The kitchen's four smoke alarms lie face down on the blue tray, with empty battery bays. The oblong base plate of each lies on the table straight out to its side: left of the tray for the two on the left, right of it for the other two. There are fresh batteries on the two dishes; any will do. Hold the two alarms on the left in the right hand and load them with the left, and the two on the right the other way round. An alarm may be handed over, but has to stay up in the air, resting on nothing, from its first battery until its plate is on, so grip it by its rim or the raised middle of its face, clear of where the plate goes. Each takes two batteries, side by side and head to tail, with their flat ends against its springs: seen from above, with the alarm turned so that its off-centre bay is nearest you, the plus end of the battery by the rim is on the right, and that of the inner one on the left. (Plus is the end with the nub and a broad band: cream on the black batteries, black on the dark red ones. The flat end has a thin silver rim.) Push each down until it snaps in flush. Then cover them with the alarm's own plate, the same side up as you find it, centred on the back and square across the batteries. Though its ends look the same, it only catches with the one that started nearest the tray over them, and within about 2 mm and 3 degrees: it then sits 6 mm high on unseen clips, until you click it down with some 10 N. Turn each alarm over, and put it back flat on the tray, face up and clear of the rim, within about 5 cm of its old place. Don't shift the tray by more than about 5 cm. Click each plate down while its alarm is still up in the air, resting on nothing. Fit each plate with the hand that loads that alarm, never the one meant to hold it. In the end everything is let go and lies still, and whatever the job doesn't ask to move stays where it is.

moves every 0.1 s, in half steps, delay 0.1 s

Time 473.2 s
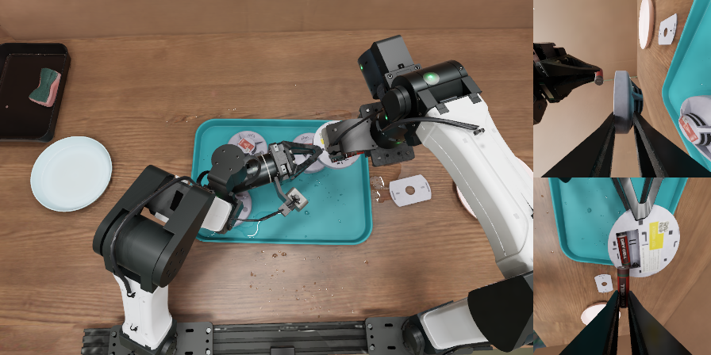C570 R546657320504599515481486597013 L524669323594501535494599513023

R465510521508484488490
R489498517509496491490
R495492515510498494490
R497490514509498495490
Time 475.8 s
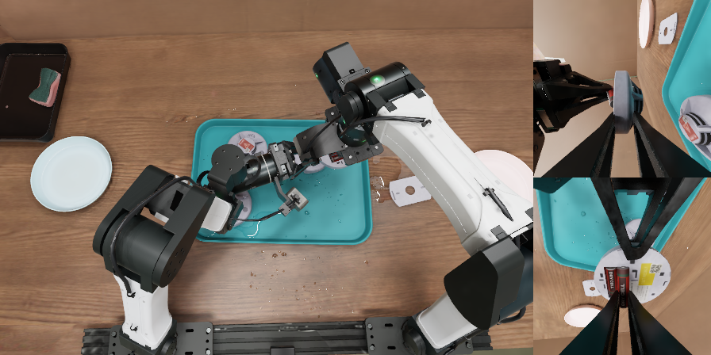C570 R536662324510598518465487593013 L524669323593501536494599513023

R499512497496502498490
R499514497
R499512497
R497508496
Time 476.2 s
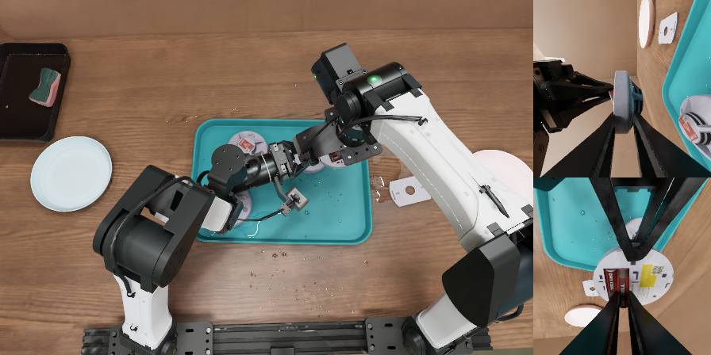C570 R536663324511598517465487593013 L524669323593501536494599513023

R498506495
R498506495
R498506495
R498506495
R498506495
R500506496
R500506496
R500506496
R500504496
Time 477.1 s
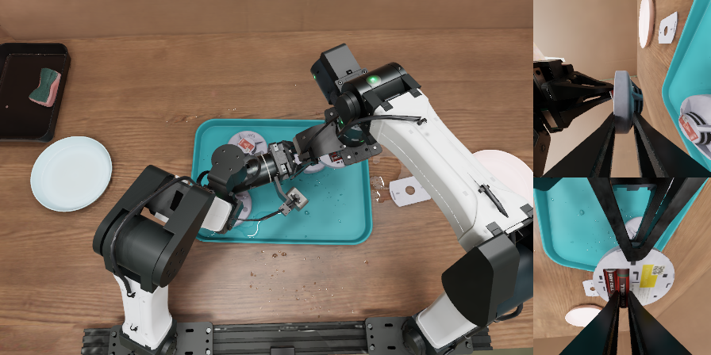C570 R536664324511598517466487593013 L524669323593501536494599513023

R499504497
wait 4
R497502496497500501514
R498500495497500501511
R498486495503500504508
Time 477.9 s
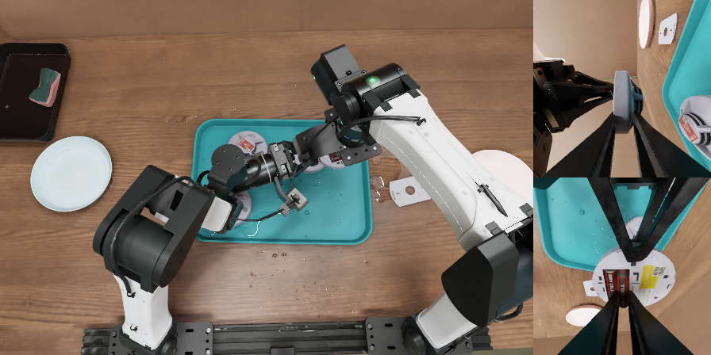C570 R536664324511598517466488593018 L524669323594501535494599513023

R504468497508500506500
R512460499504498520500
R516450499500494536500
R517450502502494532500
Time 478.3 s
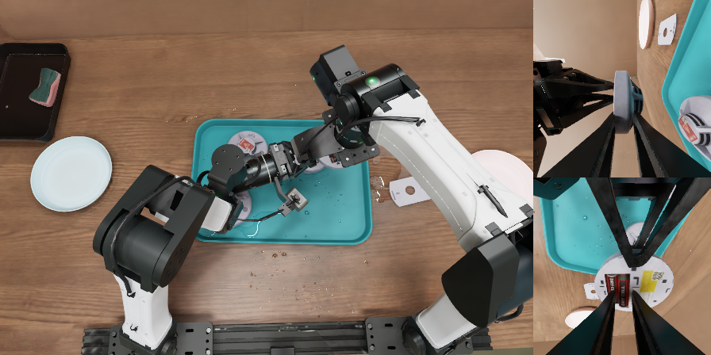C570 R535664323509598516465488593023 L524669323594501535494599513023

R511458501505494522500
R503468499505492512500
R503472499508494506500
R506472501509498504500
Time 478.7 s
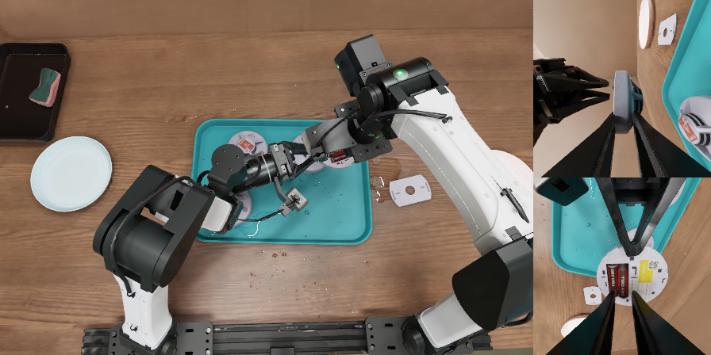C570 R536661323496599513466486593023 L524669323594501535494599513023

R510472503508498502500
R508474502508500502500
R507482504
R505490503
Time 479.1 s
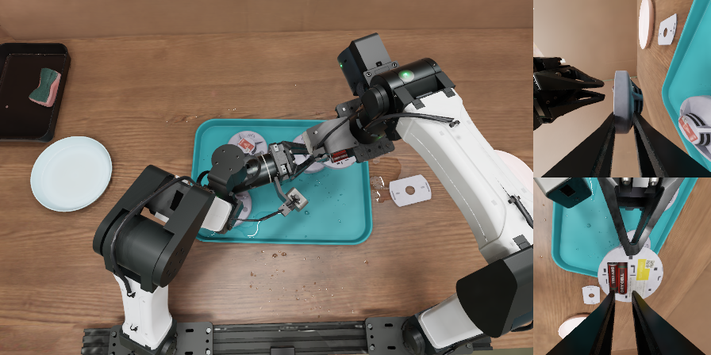C570 R536659323494599516465483592023 L524669323594501535494599513023

R505494503
R504496502
R504496502
R501496503
R501496503
R501496503
R501496503
R501496503
R501496503
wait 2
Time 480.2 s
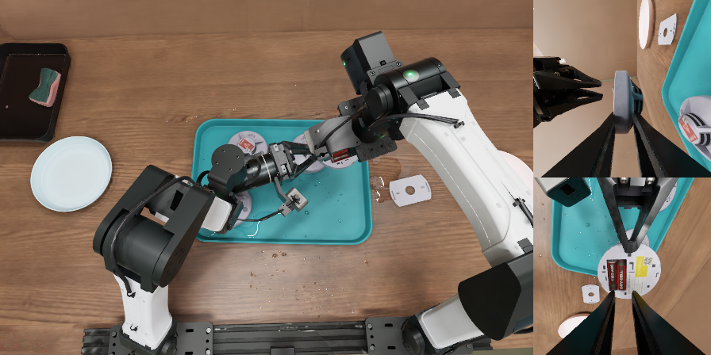C570 R537658323494598517465482592023 L524669323594501535494599513023

hold
hold
hold
R505512503497502496485
R510522507495504493485
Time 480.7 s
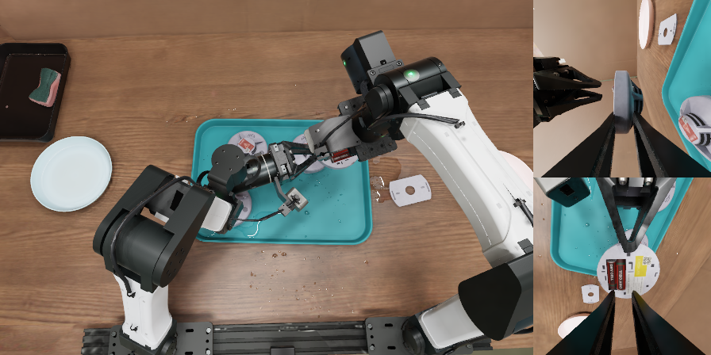C570 R537658323494598517465482592023 L524669323594501535494599513023

R508530506492504494494
R505538507490502493500
R503550504486502493500
R501558503482502491500
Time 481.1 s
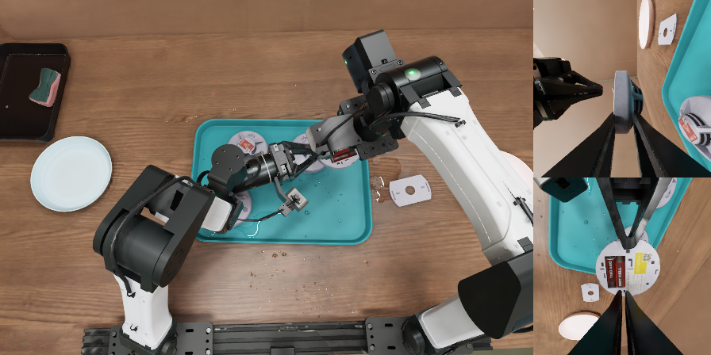C570 R538658324495598517466482592006 L524669323594501535494599513023

R503566499479502492500
R502570496478500491500
R504576493476500490500
R505590489472500489500 L500496500
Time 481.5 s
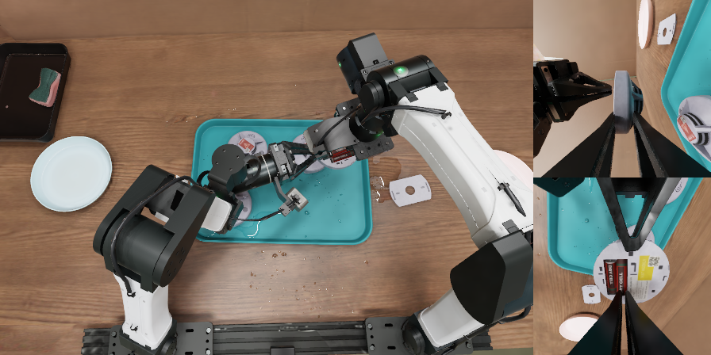C570 R538663324497599513466487593006 L524669323593502535494599512023

R506582487474500489500 L501492498
R506568487478500491500 L501484498
R504554487483500494500 L502486496
R504552487483500494500 L501486498
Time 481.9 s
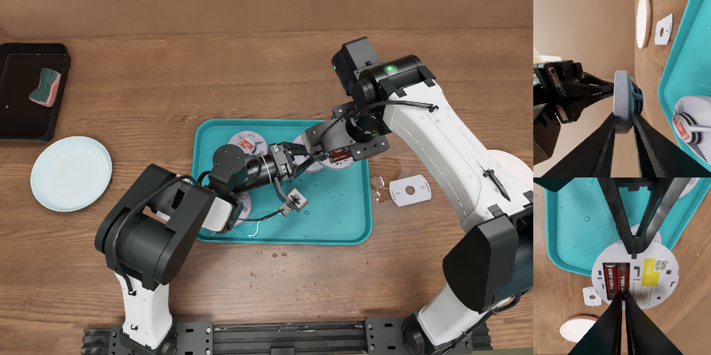C570 R538667325500600508465492594006 L524671323593503536493599510023

R504532488488500496500 L501486498
R504512493496500498500 L501486498
R499490493502500501500 L501486498
R496472494509500504500 L502488496
R496460494513500506500 L501496498
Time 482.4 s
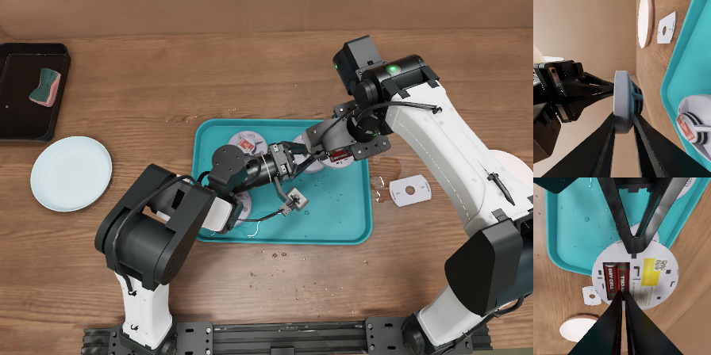C570 R538666325499600509466491593006 L524670323593501536494599512023

R497452492514500507500 L501504498
R488456483514502498500 L501516498494500504490
R478462476515504492500 L498518499494498504490
R481480484511504492500 L497516501494498504490
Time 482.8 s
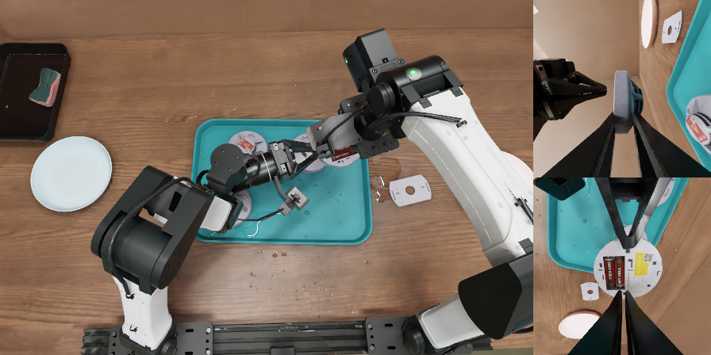C570 R537656324496598520466480592006 L524667323594499535495599515023

R489494490505504494500 L497514501
R500504496500506496500 L497510501
R500508496 L497508501
R496508494 L497508501
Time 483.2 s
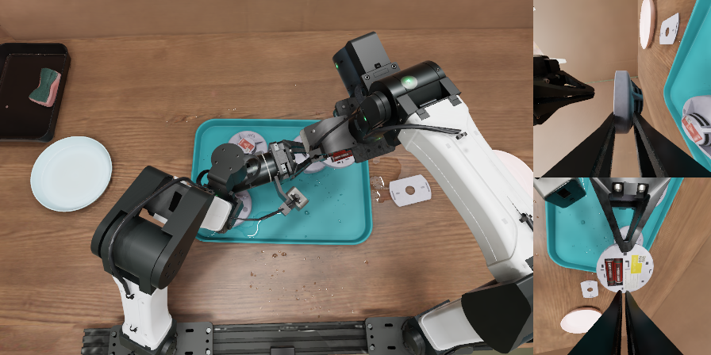C570 R536654323499597524467477591006 L524668323594501535494599513023

R496508496 L500506500
R496508496 L500506500
R497508496 L497506501
R499508497 L497504501
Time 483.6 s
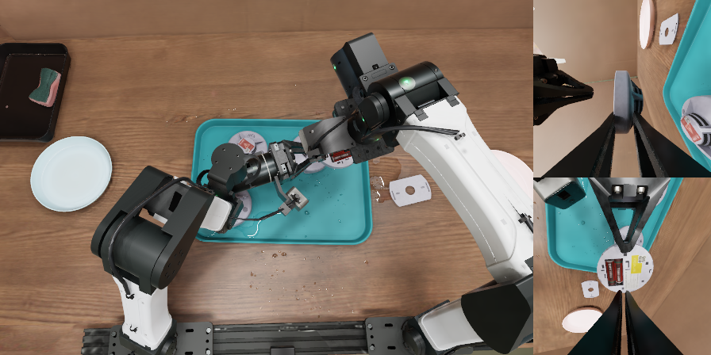C570 R535654322499597524468477592006 L524668323594501535494599513023

R499508497 L498504499
R501508498 L501504498
R501508498 L501504498
R501508498 L498504499
R501508498 L498504499
R501506498 L499504497
R501506498 L499504497
R501506498 L499504497
R501506498
R500506500
hold
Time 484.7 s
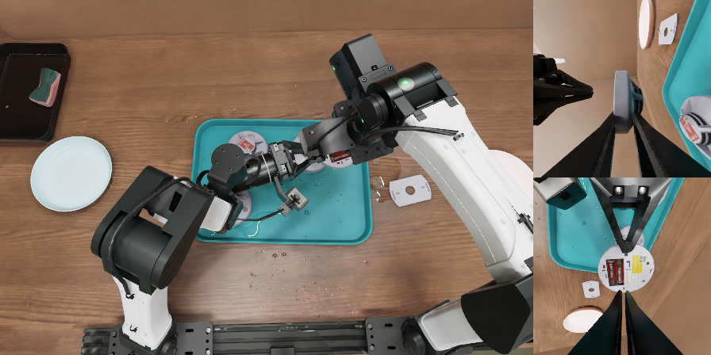C570 R535654322500597524468478592006 L524668323594501535494599513023

hold
hold
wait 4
R515506501498516504540
R529512501496534507540
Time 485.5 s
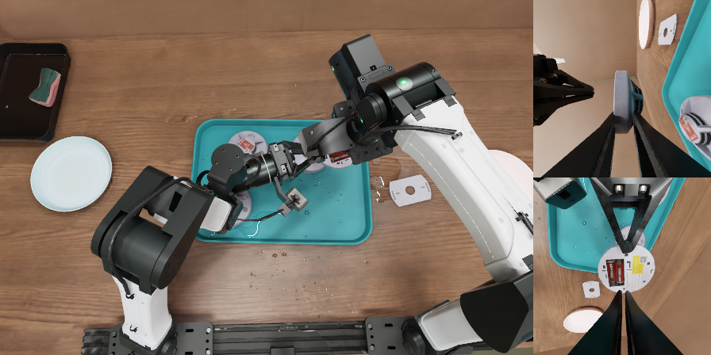C570 R535655322500597523468479592016 L524669323594502535494599513023

R560520496495572515540
R586520498496606522533
R599514493498632526522
R597502488501642530506
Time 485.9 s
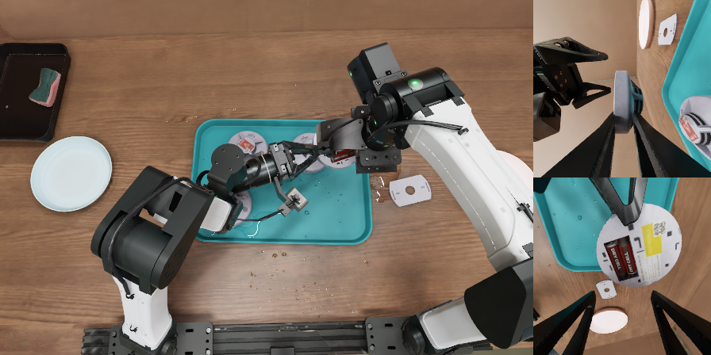C570 R546662321505599515502485599074 L524669323594502535494599513023

R588502483506646529500
R582506478506648529500
R570512476505650527500
R560514478505650527500
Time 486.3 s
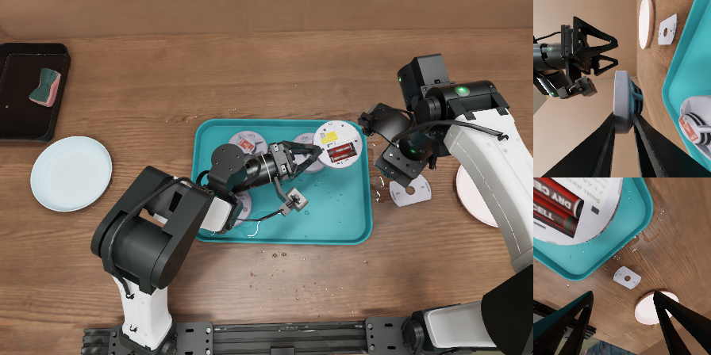C570 R563666317506599509569490572077 L524669323594502535494599513023

R546518485506652525500
R536520486505654522500
R522522491504654520500
R515526496505656518500
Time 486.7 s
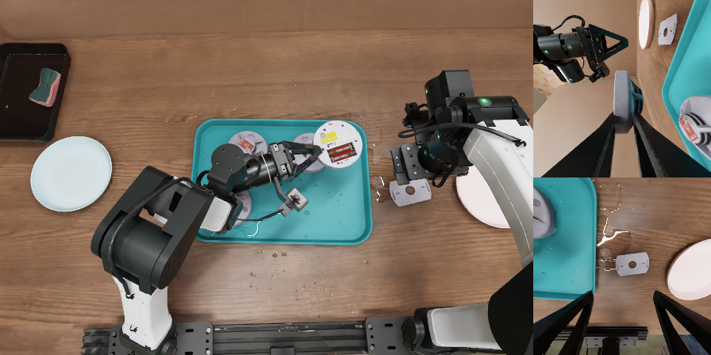C570 R572673314504600503600496506077 L524669323594502535494599513023

R506532501502658514500
R503538499498658513500
R500556500495658511500
R501568498496658509500
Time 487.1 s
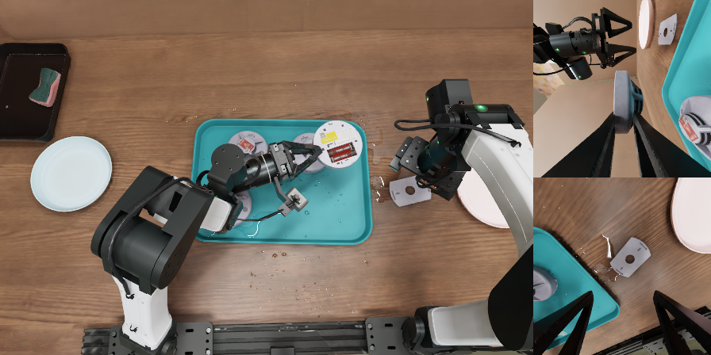C570 R574678313502600502583499444077 L524669323594502535494599513023

R501572498496618507500
R502568496497578505500
R501542498499544502500
R501518498501524503500
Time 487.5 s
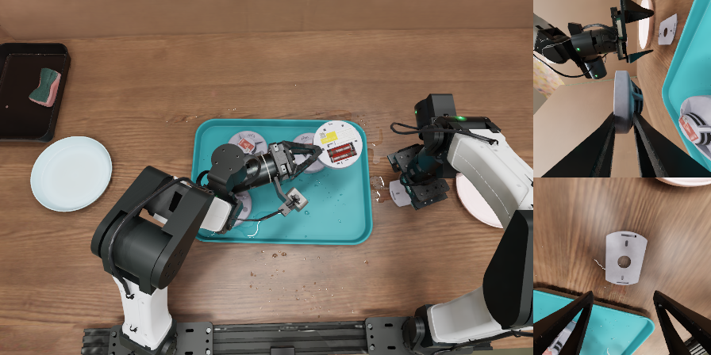C570 R573691312500600498534498406077 L524669323594502535494599513023

R502500505504514502500
R501496507504508502500
R501496507504506502500
R501496507504506502500
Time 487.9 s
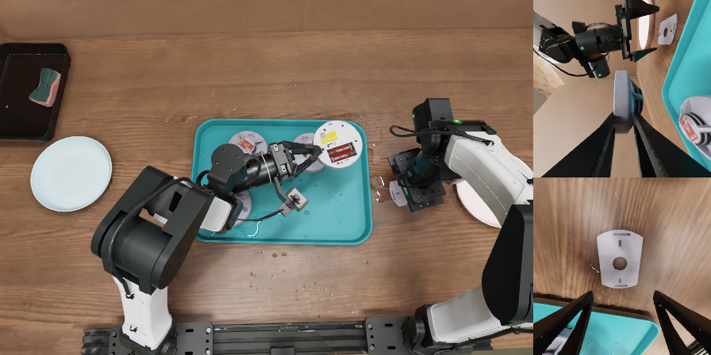C570 R574693311500600497528497404077 L524669323594502535494599513023

R501496507
R502496505
R502496505
R502496505
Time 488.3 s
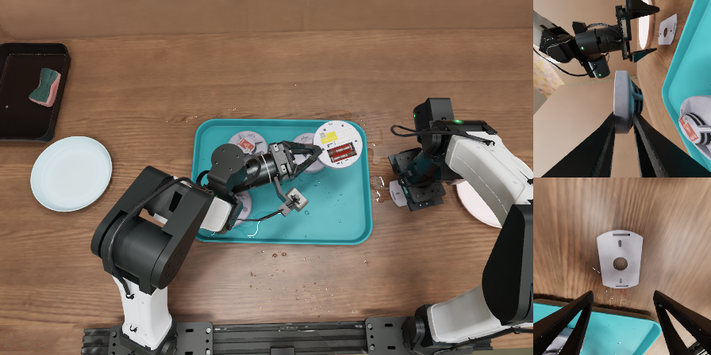C570 R574693312499600498526498404077 L524669323594502535494599513023

R500496504
R500496504
R500496504
R500496504
R500496504
R500496504
R500496504
R501496503
R500496504
R501496503
R501496503
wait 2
R501504503
R503510504
R504522504
R504532500
R504540491
